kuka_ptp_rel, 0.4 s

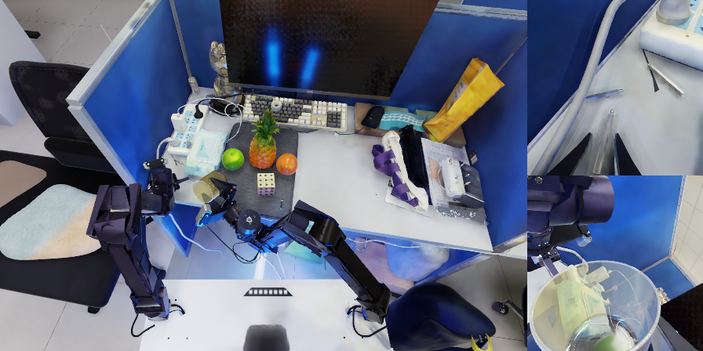R joints 61 136 67 80 16 -67, 334 181 125, 71 68 17, 23 -45 86, 76. L joints 1 106 41 30 -16 -11, 437 373 10, 74 31 -59, 38 -92 -1, 20. Camera -116 19 902, 54 -1 -84, 0 -100 1

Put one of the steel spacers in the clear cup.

R: GRIP(35.0)
L: PTP_REL {A1 -0.03, A2 -0.03, A3 0.13, A4 0.09, A5 0.00, A6 -0.12}
L: GRIP(0.0)
